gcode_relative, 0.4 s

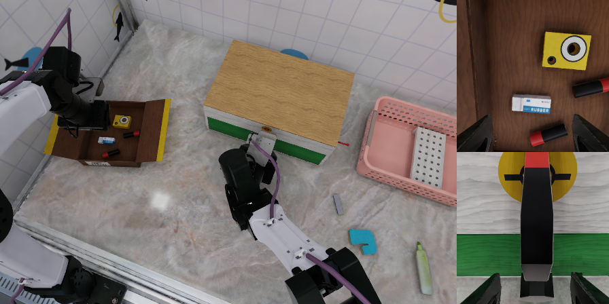R 457 30 51, 88 1 -47, 1 -100 0, 47. L 358 444 86, 20 9 -98, 33 -94 -2, 54. Camera 144 0 753, 36 14 -92, 35 -94 0

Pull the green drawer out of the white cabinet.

T1 G91 G1 X0.0 Y0.0 Z0.0 A0.0 B0.0 C0.0 S45.8
T2 G91 G1 X-0.2 Y-0.4 Z-0.4 A0.0 B0.0 C0.0 S55.3
